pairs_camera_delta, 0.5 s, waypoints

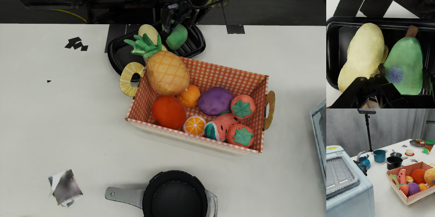R 28 -197 669, -38 49 78, 76 -31 57, 51. Camera 555, 0 -45 -89

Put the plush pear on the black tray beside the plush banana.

position x=+2 y=+2 z=-1 rotation rx=+0.5 ry=-0.2 rz=-0.5 grip=-40
